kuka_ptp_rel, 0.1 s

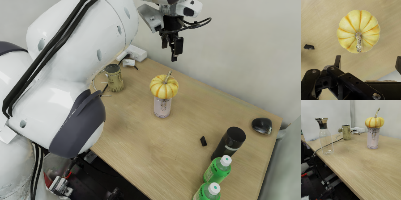R joints 120 -28 -110 -78 -26 90 41, 637 -94 372, 1 0 -100, 59 81 0, 88. Camera 102 -364 779, 55 37 -75, 56 -83 0

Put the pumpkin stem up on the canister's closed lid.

END
